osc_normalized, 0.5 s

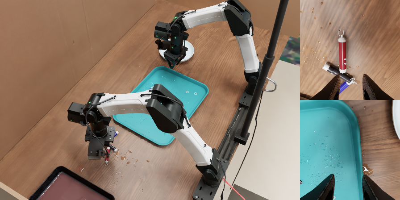R 374 -190 78, 2 0 -100, -21 -98 0, 35. L 415 349 73, 2 0 -100, 89 45 2, 28. Camera -74 849 1120, 32 -57 -76, -87 -49 0

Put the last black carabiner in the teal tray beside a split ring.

[0.122, -0.346, -0.013, -0.005, 0.007, -0.153, 0.25, 0.000, 0.000, 0.000, 0.000, 0.000, 0.000, 0.42]
